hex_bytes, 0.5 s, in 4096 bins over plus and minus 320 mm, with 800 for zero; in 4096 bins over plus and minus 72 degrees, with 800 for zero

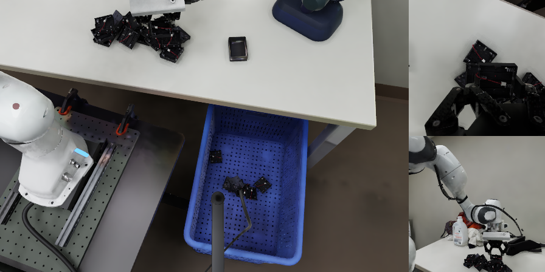R -135 710 656, 0 100 -1, -99 0 -14, 58. Camera 831, 0 92 39, 100 0 0

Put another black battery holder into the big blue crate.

8337B18047F97F785ACB3
